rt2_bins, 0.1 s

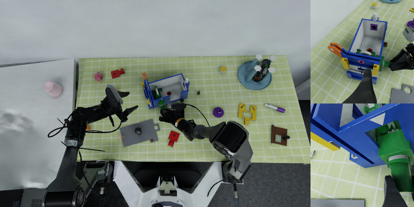R 289 6 38, 59 55 -59, 24 -82 -52, 22. L 270 144 252, 46 -70 -54, -85 -52 -5, 64. Camera -4 -1 999, 33 5 -94, 0 -100 -6

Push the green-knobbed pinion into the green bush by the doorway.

0 130 129 128 128 128 128 230 128 128 128 128 128 128 91
